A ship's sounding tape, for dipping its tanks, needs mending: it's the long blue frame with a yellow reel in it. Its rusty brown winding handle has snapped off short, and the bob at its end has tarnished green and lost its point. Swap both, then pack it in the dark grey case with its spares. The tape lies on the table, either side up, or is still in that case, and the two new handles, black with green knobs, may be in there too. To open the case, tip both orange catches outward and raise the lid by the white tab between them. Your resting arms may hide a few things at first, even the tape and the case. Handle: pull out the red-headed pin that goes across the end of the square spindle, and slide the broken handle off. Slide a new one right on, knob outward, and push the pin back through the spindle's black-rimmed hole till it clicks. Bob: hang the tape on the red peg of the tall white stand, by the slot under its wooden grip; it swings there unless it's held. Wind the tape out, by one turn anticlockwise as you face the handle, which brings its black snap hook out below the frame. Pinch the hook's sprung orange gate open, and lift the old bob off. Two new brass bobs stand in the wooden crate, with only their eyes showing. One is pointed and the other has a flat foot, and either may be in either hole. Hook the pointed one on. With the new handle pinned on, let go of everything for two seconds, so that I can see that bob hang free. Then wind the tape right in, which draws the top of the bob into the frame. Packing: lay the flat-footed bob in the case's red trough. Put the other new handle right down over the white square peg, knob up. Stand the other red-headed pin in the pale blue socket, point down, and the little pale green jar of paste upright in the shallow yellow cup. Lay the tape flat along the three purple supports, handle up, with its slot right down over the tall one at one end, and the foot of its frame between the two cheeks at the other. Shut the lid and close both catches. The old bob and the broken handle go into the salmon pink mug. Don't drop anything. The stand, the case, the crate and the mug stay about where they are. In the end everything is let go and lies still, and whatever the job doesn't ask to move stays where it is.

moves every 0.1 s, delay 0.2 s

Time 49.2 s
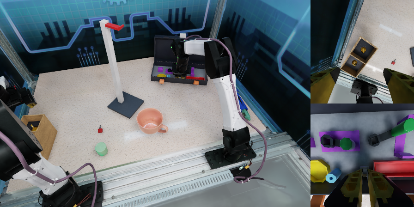C549 R541673452503597525599500487010 L386622347485597520580500560093

R500498502
R500498502
R500498502
R500498502
R500498502
R500498502501501500515
R500498502501501500515
R500499501500501501513
R502508494496501500500
R504517489493501499500
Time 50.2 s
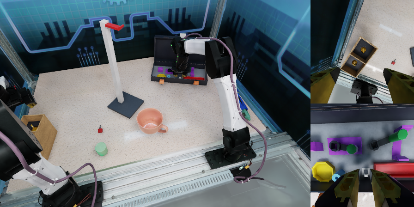C549 R541669455502595530599502487023 L386622347485597520580500560093

R505519488492501499500
R504519488492501499500
R504519489492501499500
R504518489493501499500
R503517491494501499500
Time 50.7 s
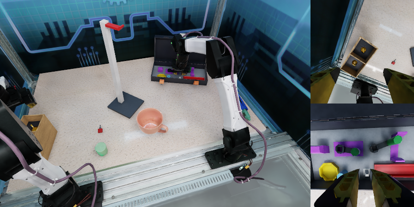C549 R540667455502595532599502487024 L386622347485597520580500560093

R501513493495500500500
R501508495497500500500
R500504497
hold
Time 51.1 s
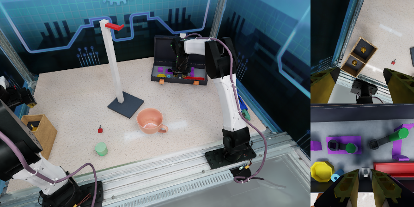C549 R541671453503596528599500487024 L386622347485597520580500560093

hold
R501496499
R501492499
R501487499
R500483500
R499476502
